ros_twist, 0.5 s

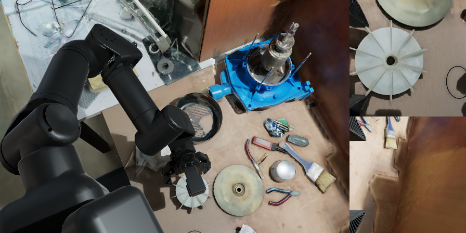R 485 -321 183, 78 24 -58, 29 -96 -1, 108. L 239 72 -9, -5 -34 -94, -100 9 2, 107. Camera 171 21 1064, 10 23 -97, 91 -41 0

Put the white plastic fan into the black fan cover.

right_twist: {linear: {x: 0.000, y: 0.000, z: 0.000}, angular: {x: 0.00, y: 0.00, z: 0.00}}
right_gripper: {position: 0.108}
left_twist: {linear: {x: 0.011, y: 0.015, z: 0.082}, angular: {x: 0.03, y: -0.01, z: -0.08}}
left_gripper: {position: 0.092}
